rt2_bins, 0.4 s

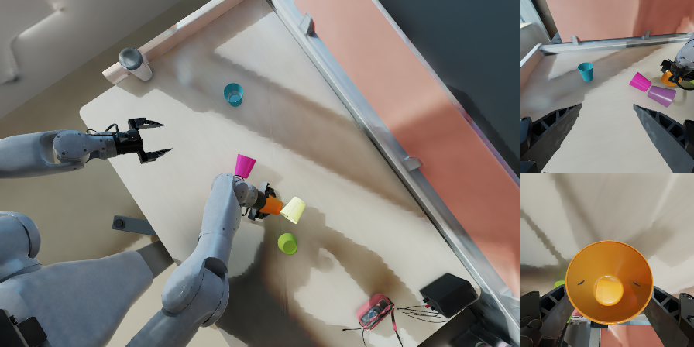R 514 -91 40, 32 -50 -81, 83 55 -1, 63. L 352 302 184, 78 -20 -60, -26 -97 0, 83. Camera 506 -28 997, 5 6 -100, 82 -57 0

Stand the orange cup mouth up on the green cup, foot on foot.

0 108 106 171 156 134 117 80 128 128 128 128 128 128 0
